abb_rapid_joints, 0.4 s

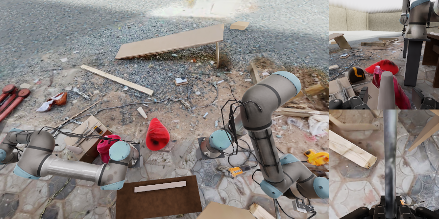R joints 296 -93 132 -133 -96 -135, -307 -571 502, -10 7 -99, 31 95 4, 18. L joints 166 -16 37 -39 -113 -8, 112 859 384, 16 -95 -28, -98 -17 3, 74. Camera -194 35 1471, 46 -3 -89, -10 -99 -2
T_ROB_R: MoveAbsJ [296.4,-93.2,132.4,-132.7,-96.0,-135.4], vmax, fine, tool0;
T_ROB_R: g_MoveTo 18.0;
T_ROB_L: MoveAbsJ [165.6,-15.7,37.4,-39.5,-112.9,-8.3], vmax, fine, tool0;
T_ROB_L: g_MoveTo 74.0;

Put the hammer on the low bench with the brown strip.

T_ROB_R: MoveAbsJ [271.4,-115.1,134.3,-111.8,-93.7,-148.8], vmax, fine, tool0;
T_ROB_R: g_MoveTo 0.0;
T_ROB_L: g_MoveTo 74.3;
